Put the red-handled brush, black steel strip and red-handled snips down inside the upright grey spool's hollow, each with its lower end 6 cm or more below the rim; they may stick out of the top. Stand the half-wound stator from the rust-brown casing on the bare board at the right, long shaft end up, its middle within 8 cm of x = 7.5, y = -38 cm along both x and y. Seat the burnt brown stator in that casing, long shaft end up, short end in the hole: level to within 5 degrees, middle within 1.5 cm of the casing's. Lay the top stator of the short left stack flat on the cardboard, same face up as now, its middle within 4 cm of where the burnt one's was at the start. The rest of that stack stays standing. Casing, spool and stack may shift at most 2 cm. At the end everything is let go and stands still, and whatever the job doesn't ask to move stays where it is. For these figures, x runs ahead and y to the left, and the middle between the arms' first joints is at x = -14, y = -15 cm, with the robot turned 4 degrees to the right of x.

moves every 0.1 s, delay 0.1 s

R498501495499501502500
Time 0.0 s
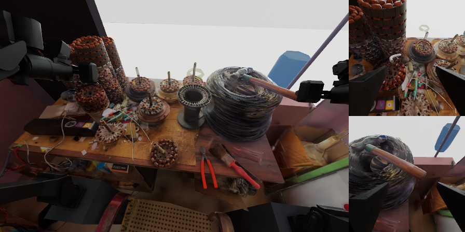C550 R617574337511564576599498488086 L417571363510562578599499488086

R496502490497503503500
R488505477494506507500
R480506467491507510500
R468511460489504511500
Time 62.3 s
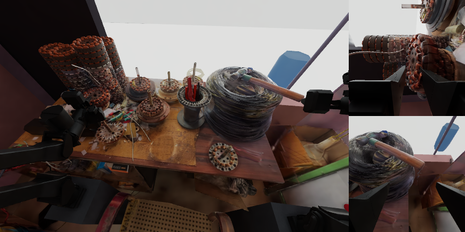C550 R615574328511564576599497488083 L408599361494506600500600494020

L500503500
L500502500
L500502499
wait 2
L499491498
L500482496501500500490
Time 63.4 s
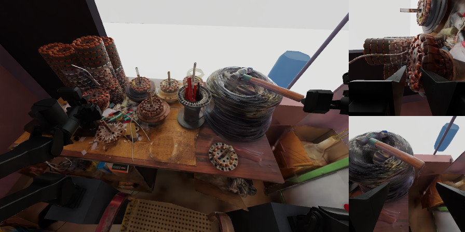C550 R615574328511564576599497488083 L412592356498519598497598481019

L549473478490521502490
L551482478491522502490
L551489478492522502490
L551492477493522502490
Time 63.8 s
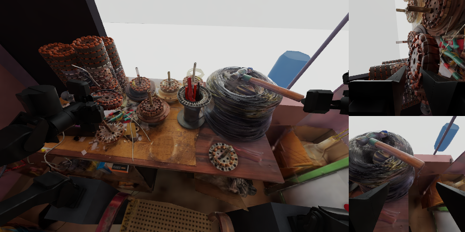C550 R615574328511564576599497488083 L433589347527537589486593465019

L551497477494521502490
L550500476494521502490
L549504476494521502490
L547506476494520502490
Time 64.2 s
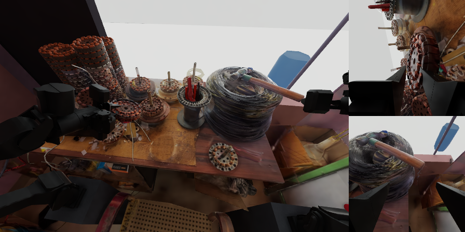C550 R615574328511564576599497488083 L455594335551552569467585460019

L546510475497519501490
L545511476499518499490
L543515476501516498490
L542518476502515498490
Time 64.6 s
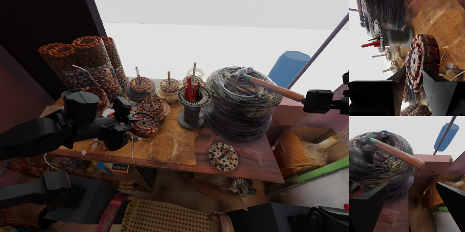C550 R615574328511564576599497488083 L472604324564557552455582465019

L539524477502514497490
L534528479502512497490
L527532485502509497490
L522533489502507497490
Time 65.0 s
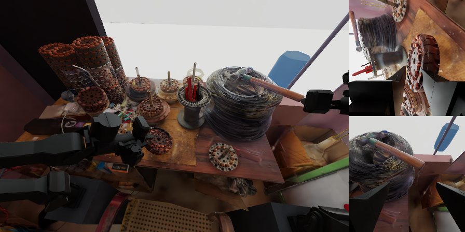C550 R615574328511564576599497488083 L482618316571557542450582472019

L514523496502503497490
L509511498502501496490
L507498501502501496490
L505493502502500496490
